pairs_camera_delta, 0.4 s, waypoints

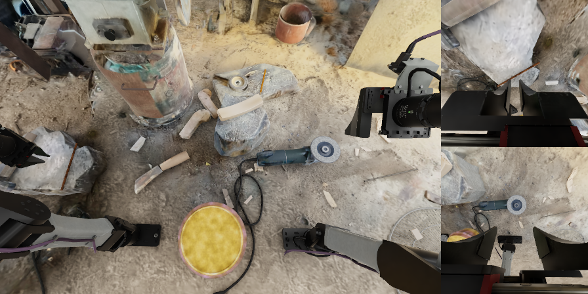R 358 -42 450, 0 -12 99, 100 1 0, 87. L -571 31 594, -21 12 97, 56 -80 23, 19. Camera 704, -1 -35 -94

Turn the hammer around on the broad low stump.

R: position x=+0 y=+0 z=+0 | L: position x=-45 y=-12 z=-11 rotation rx=+3.2 ry=-13.4 rz=-20.9 grip=+1
